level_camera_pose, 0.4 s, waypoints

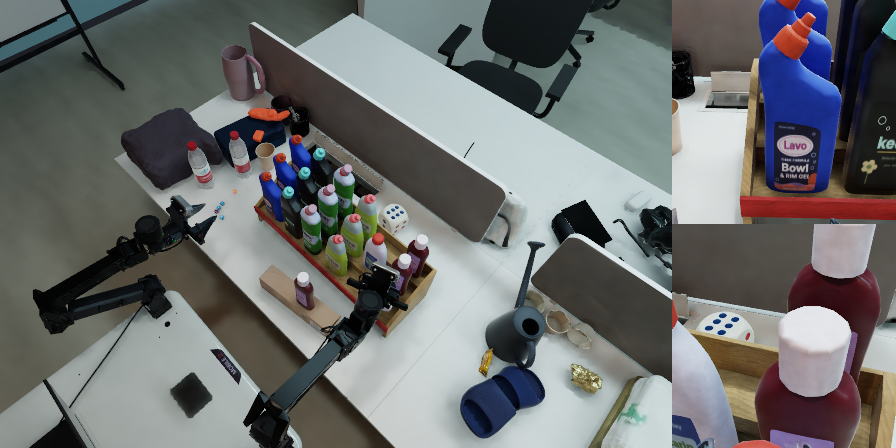R 145 1067 499, 44 31 84, 89 0 -46, 34. L -380 1077 710, 69 17 70, 71 0 -70, 57. Camera 1364, 0 85 53, 100 -1 0
R536767375544531584589500454034 L405769428569517570571500430057

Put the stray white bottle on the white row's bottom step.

R529764382552531580584500445000 L405769427569517571572500430058
